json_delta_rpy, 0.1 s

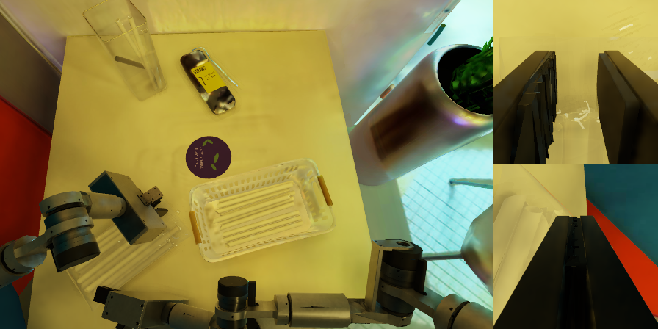R 162 233 65, 24 88 -41, 11 40 91, 0. L 336 129 44, 14 -21 -97, -82 -58 1, 20. Camera 190 -35 750, 32 -8 -94, -9 -99 5

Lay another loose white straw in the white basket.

{"left": {"position": {"x": -0.1, "y": -0.4, "z": 0.2}, "grip": 0.27}}
